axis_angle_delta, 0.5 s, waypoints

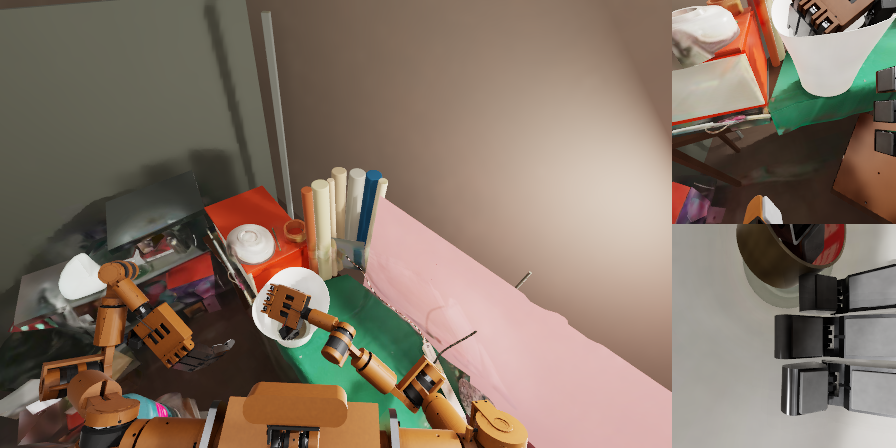R 441 98 92, 19 -44 -88, -96 -26 -7, 0, tips -142 -61 120, -112 -73 106, -71 -82 95, -52 -108 83. L 338 434 194, 78 3 -63, 1 -100 -3, 121, tips -132 38 143, -216 178 107, -192 209 104, -162 233 94. Camera -52 -51 1210, 66 0 -75, 3 -100 3

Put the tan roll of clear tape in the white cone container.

right position: 0.1 0.0 0.1; rotation: -0.30 -0.95 -0.03 0.5; gripper: 2.5; thumb: 0.7 0.4 0.7; index: -1.2 -1.4 2.0; middle: -3.0 -3.2 2.7; ring: -2.8 -3.1 2.6
left position: 0.0 0.0 0.0; thumb: 0.0 0.0 0.0; index: 0.1 0.0 0.0; middle: 0.0 0.0 0.0; ring: 0.0 0.0 0.0
